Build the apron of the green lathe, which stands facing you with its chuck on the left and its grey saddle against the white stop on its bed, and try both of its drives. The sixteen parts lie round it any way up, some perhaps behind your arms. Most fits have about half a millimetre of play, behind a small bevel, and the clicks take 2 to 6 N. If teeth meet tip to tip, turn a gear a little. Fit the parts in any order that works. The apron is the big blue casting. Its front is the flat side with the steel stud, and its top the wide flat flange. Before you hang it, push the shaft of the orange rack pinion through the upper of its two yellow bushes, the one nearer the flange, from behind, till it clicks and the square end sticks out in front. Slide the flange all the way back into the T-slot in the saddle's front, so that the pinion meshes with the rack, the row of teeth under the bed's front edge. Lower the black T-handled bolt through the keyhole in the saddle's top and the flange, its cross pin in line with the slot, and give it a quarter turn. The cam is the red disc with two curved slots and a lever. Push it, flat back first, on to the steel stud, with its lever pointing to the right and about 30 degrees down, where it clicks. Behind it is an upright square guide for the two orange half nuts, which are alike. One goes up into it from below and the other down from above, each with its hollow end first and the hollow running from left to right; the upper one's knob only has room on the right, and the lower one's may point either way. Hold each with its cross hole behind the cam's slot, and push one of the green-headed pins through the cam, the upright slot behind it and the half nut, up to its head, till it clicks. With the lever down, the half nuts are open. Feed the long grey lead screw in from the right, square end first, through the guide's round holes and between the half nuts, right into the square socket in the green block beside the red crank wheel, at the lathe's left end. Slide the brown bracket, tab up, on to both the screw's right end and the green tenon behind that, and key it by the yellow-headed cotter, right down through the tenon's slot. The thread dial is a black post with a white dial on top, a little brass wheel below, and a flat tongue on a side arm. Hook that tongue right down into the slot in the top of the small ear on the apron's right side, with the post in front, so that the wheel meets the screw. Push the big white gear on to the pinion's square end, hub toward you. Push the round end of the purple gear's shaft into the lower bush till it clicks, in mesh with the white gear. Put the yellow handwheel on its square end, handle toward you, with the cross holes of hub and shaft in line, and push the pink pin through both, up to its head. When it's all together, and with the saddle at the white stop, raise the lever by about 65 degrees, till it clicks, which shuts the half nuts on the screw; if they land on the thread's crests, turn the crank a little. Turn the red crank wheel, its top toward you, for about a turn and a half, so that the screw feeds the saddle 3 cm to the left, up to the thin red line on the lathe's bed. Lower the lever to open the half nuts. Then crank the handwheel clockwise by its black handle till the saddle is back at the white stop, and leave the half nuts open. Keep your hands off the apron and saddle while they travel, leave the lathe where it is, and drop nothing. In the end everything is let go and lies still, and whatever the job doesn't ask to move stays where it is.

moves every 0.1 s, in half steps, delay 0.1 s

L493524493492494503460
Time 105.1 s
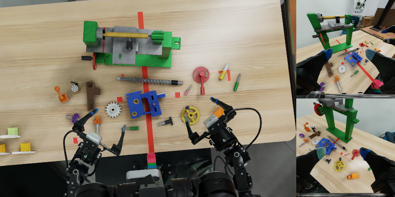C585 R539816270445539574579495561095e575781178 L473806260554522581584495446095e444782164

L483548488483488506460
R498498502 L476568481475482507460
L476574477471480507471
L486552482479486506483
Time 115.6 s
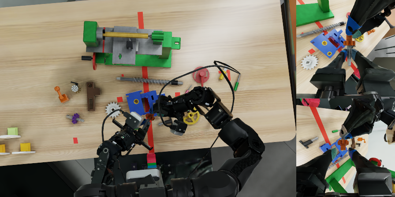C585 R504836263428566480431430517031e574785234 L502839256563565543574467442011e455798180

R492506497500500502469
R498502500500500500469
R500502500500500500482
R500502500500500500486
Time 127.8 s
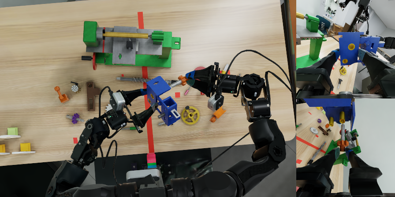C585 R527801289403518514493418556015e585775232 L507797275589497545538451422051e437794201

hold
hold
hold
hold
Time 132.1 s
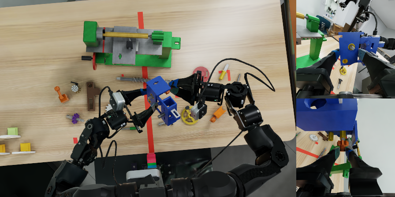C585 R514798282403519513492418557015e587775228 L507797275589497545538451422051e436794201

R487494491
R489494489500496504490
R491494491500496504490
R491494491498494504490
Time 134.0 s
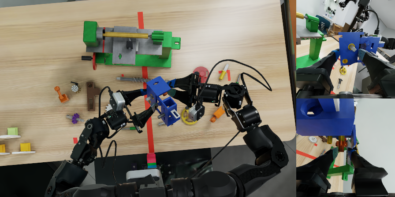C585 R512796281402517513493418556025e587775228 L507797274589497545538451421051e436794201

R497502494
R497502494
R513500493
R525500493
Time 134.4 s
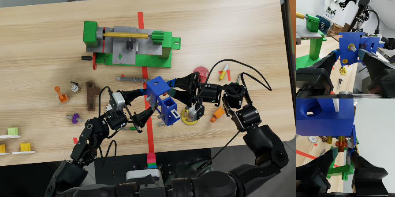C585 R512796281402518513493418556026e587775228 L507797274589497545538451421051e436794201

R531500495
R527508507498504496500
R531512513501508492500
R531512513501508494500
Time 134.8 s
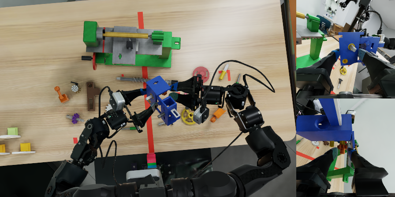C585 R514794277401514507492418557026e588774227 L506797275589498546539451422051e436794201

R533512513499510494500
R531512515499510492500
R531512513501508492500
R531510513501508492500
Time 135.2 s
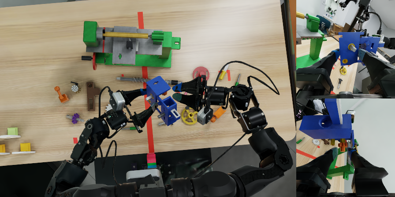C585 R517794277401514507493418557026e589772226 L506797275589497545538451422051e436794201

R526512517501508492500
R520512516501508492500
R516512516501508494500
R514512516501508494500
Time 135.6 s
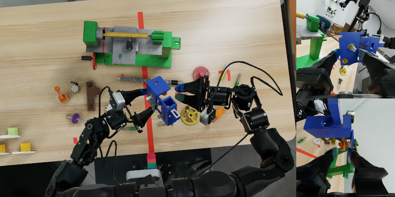C585 R519794277401514507493418557026e590772225 L506797275589497545538451422051e436794201

R514512516501508492500
R514512516499508492500
R513508511499506494500
R507506507
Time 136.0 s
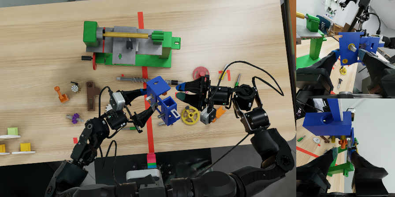C585 R520795278402516510492419558026e590772225 L506797275589497545538451422051e436794201

R504504504
hold
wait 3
L492506503506490505490
L483514506511482507490
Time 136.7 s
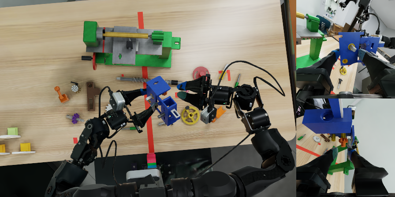C585 R520795279402517511492419558026e590771225 L506797275588497547541454421051e437794200

L475524509511474507490
L469530513513470509490
L464532514513466509490
L464534514513466511490e509502475
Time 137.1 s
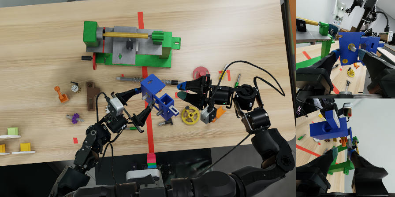C585 R520795279402517511492419558026e590771225 L501801278578496562558466426051e438795195

L464534514513466511490e510502479
L465536512513468511490
L467536511513468509490
L467536511513468511490
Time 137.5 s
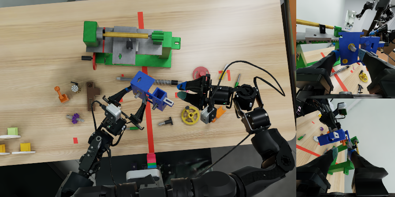C585 R520795279402517511492419558026e590771225 L495806281562492578575478438051e442796192

L467536511513468511490
L467536511513468511490
L467534513513468511490
L467534511515468512490
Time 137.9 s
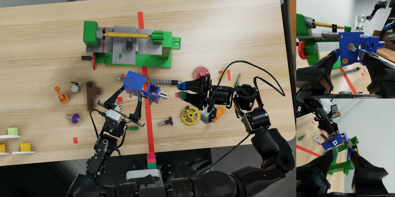C585 R520795279402517511492419558026e590771225 L489812283545487589588489454051e448799190

L467532511515468512490
L469528513511472511490
L475520511509478509490
L481514512507484507490
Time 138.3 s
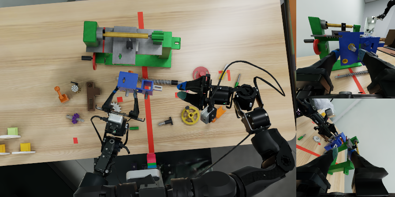C585 R520795279402517511492419558026e590771225 L484816285529481594595498470051e453801192

L485512512506488505490
L484510514506488505490
L487508511503490506490
L493506511500496504490
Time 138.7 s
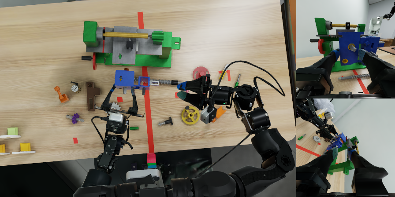C585 R520795279402517511492419558026e590771225 L482818287523478595597501477051e456802195

L495504514
L496504516
L497504510
L498504504
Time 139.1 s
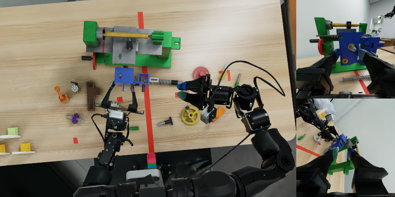C585 R520795279402517511492419558026e590771225 L482818289523478595597501477051e457802196

L496504502
L496502502
hold
L496502502
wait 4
L500498504502500500490
L499494508
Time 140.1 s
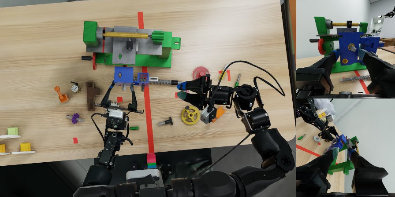C585 R520795279402517511492419558026e590771225 L481819290522479595597502478051e457802197

L499490508504500498490
L499492508
L501496506
L503498506
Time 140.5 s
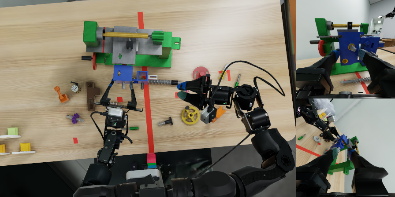C585 R520795279402517511492419558026e590771225 L481818291522477595597502478051e457802198

L503500506
L503500506
L504500504
L504498504
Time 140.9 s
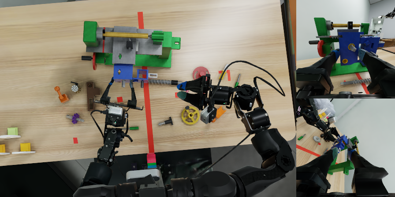C585 R520795279402517511492419558026e590771225 L481818293522477595597502478051e457803199

L502498504
L502500504
L502500504
L502500504
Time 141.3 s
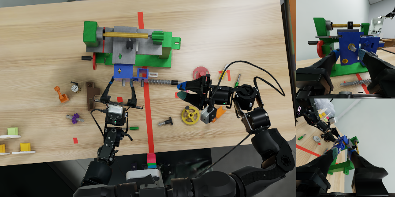C585 R520795279402517511492419558026e590771225 L481818293523477595597502477051e457803200

Le491498507
Le491498505
hold
hold
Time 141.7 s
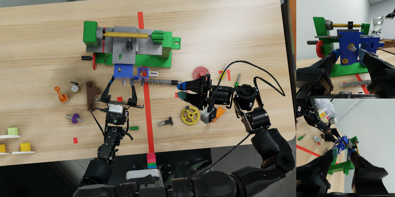C585 R520795279402517511492419558026e590771225 L481818294522477595597501478051e456803201

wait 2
L500502498500498502490
L500502504
L499500510
L498500516
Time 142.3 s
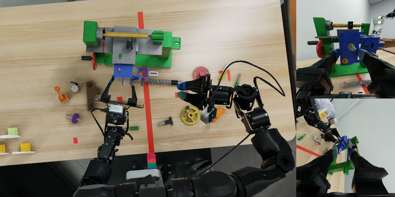C585 R520795279402517511492419558026e590771225 L481818294522477595597502478051e457803202

L500502518
L500500518
L500500516
L500502516
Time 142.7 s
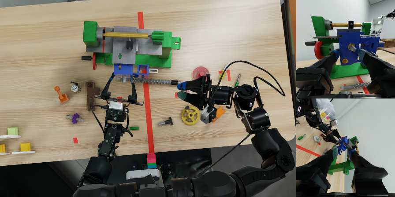C585 R520795279402517511492419558026e590771225 L481818297522477595597502478051e457803204

L500502518
L500500516
L500500516
L500500516
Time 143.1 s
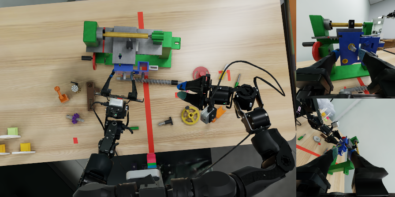C585 R520795279402517511492419558026e590771225 L481818299522477595597502478051e458802206

L500498516
L500500516
L500500518
L500498516e494496517
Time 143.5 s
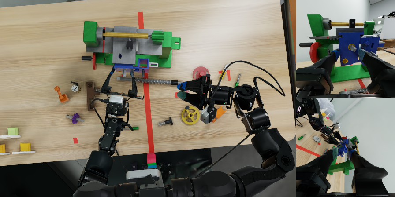C585 R520795279402517511492419558026e590771225 L482818302522477595597502478051e458802209

L499500512e492496515
L499500508
L499500506
L499500508
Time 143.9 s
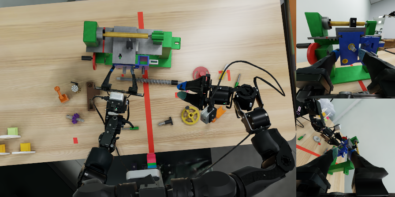C585 R520795279402517511492419558026e590771225 L482818304522477595598502478051e458802211

L497502508
L497502508498498500490
L497500506
L497500506
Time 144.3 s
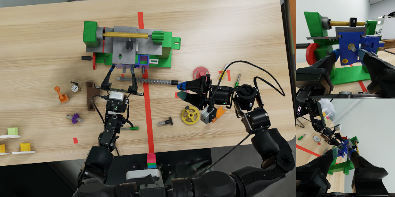C585 R520795279402517511492419558026e590771225 L482818304522477595597502477051e458802212

L498502504
L498502504
L498502504
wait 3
R497516494495502491511 L498498502500498500514
R493532485490506483511 L498498502500498500511
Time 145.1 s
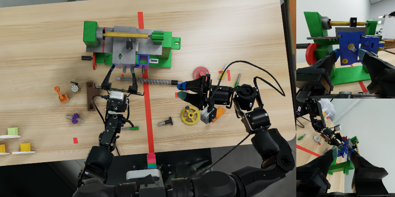C585 R521796279403520513491419559030e590771225 L482818304522477595598502478052e458802211

R491544475486506476506 L491506473498500502509
R487552471483506474500 L492520439
R490534479488504485500 L494526445
R490528479489502487500 L481516450488508503500
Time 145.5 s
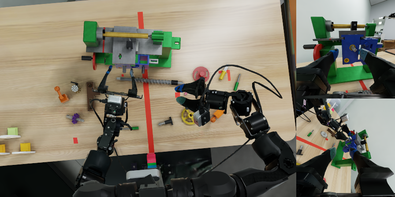C585 R519804276407535515483427566036e592770223 L480818300521477595598502479061e455802207

R494536481488506481500 L465496448481514504500
R490534479488506483500 L459492448483514506500
R490534479486504482500 L464494444479518506500
R490538477484506480500 L461490446477520506500
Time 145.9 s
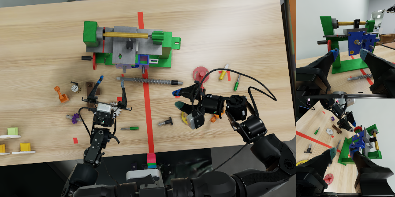C585 R519812273415550516476436573036e592769222 L472817291529489595596502471061e443797196

R490532479488504483500 L459490452481516508500
R486534476488504483500 L463490452479518506500
R484538478486506480500 L459492446475520506500
R482532476488504485500 L461492452479518508500
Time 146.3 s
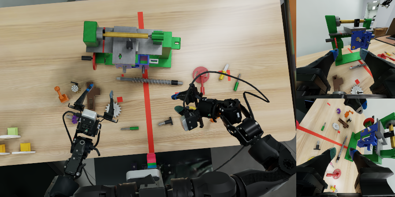C585 R518821270425564516472447580036e592770222 L462814282540504592592501460061e430787189

R484532476488504485500e495504514 L463494450477518508500
R486538476486506482500e492504519 L459492446473520505500
R486532478488502485500 L461494452477518508500
R482534478486504480500 L465494452479518508500
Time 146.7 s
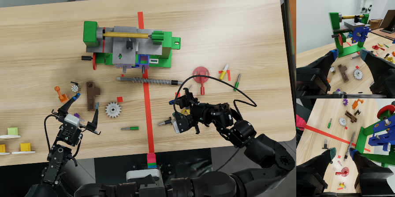C585 R517828267433573513470458585036e590772224 L453812275548517586588499452061e420773186

R482544476482508476500 L461494448475518506500
R479550472481508474500 L475500465483514504500
R483552472481508474500e472522533 L500508480492508503500
R485552472481508474500e470518537 L505510486
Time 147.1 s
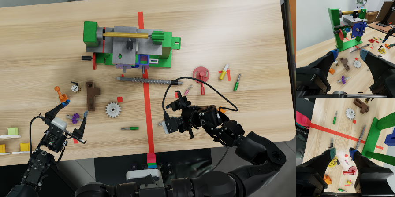C585 R515837263449586507469474592036e586777227 L447809269554527580583497445061e414757189

R490552479485508472500 L503510490
R487532487492504483500 L505506492
R487526487491504487500 L505506492
R491528489489506485500e475510524 L503506494
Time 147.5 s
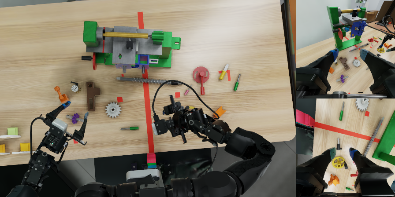C585 R514846259464593500471488595036e581781232 L447810268554528579583496445061e414757188

R487528487489504487500e473508525 L502504496
R493522491493502489500
R495516493495502491500
R493514493495502491500
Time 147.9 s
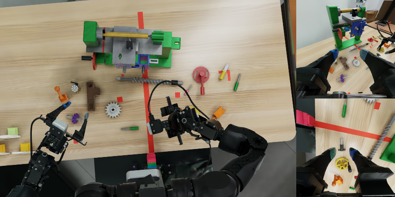C585 R514851256474596495473498596036e576783235 L447810268554528579583496444061e414757188

R491514493495504493500
R491512493495504493500
R493514493495502493500
R491512493496502496500
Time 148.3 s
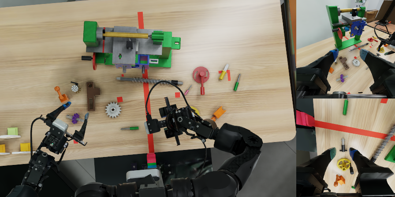C585 R514854256478597493476502597036e574785236 L447810267554529579583496444061e414757188

R494506495
R494500497
R494500497
R494500497
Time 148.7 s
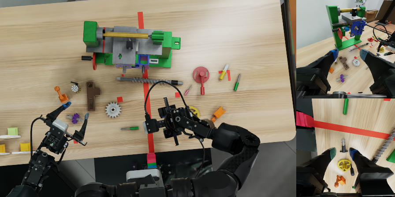C585 R513855255480598492477503597036e572785236 L447810267554529579583496444061e414757188

R494500497
R496500498
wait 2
R492516499500498502500
R490530499
R492534497498498500500
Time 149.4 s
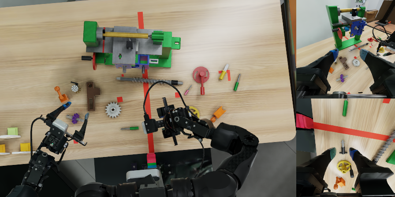C585 R511857256479597493476502597036e571786236 L447810267554529579583496444061e414757188

R498522496
R498518498
R498518498
R498518496
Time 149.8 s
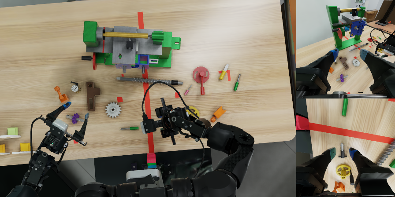C585 R510861255479597492475503597036e569788236 L447810267554529579583496444061e414757188

R498514498
R498514500
R498516500
R498516498
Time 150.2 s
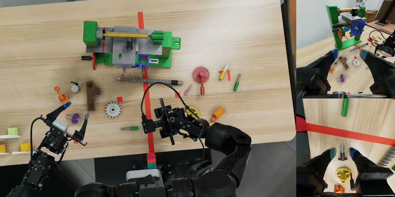C585 R510863255479597492475503597036e567789236 L447810267554529579583496444061e414757188

R500510498500500500464e495510489
R500504498502500500463e499508490
R500502498500500500477
R500500498500500500487
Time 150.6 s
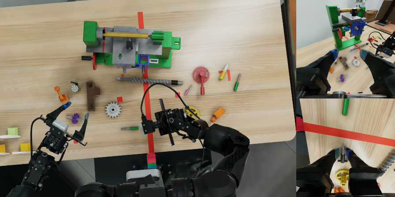C585 R510865255479597492475503597014e566790235 L447810267554529579583496444061e414757188

R500500498500500500487
R500500498500500500487
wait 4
R502472504498502500490 L514504501505504509468
R501442508498506502490 L528510501510508519469
R498444520497518506490 L540510504518512524481
